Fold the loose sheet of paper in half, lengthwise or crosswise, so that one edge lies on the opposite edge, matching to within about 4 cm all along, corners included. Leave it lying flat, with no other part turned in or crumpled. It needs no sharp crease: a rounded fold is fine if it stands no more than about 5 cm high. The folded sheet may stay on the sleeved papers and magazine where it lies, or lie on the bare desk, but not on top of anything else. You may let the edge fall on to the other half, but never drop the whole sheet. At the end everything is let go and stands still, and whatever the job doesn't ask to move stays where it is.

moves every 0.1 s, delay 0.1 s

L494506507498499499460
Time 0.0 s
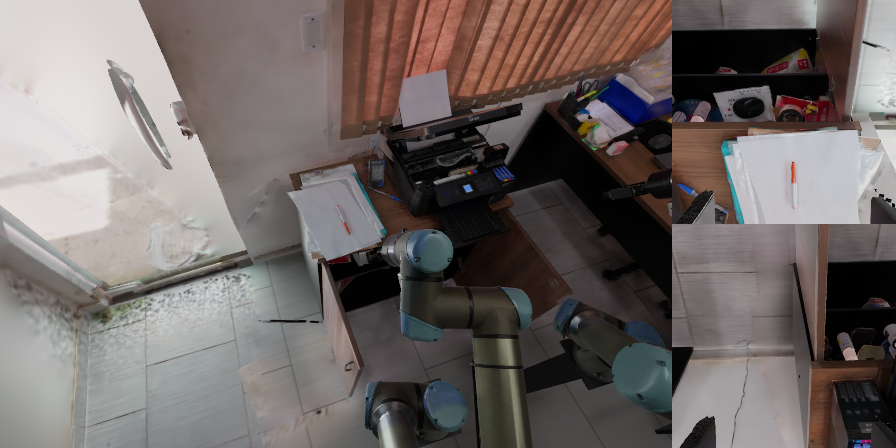C557 R706704409484587546404498471087 L533701357487587548404502471087

L488511514496499499460
L475523530493498498460
L467530539491497497463
L458538548488495496480
L458538549488495495488
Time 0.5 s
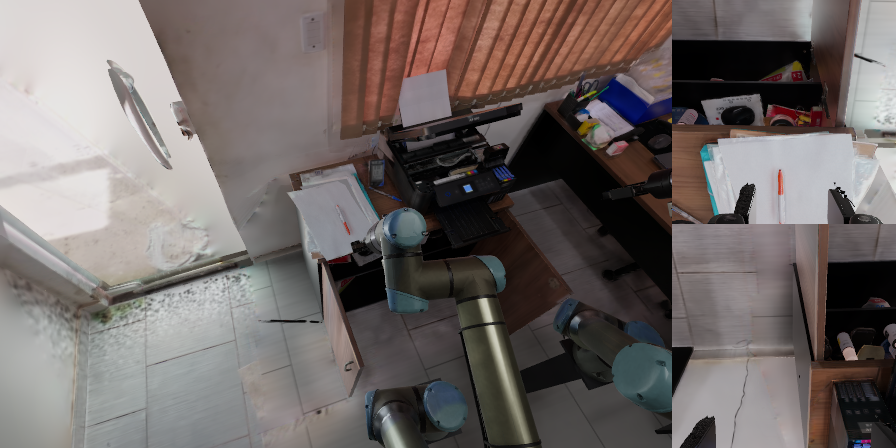C557 R706704409484587546404498471087 L521712370489592537406502466031

L457539550488496495500
L457539549488496495500
L457539550487496496500
L457540550487495496500
L457540550488496496500
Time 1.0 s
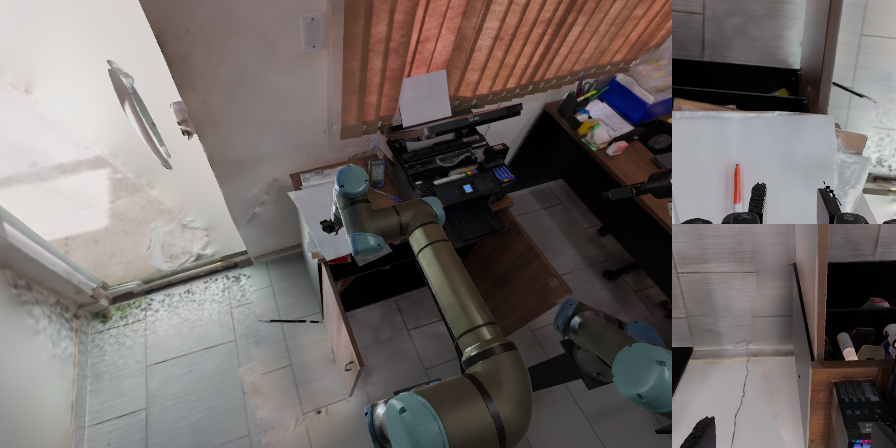C557 R706704409484587546404498471087 L501730393494598517409502459031

L457540549488496496500
L459540546489496496500
L461541544490496497500
L467538535494498498500
L473534529497499499500
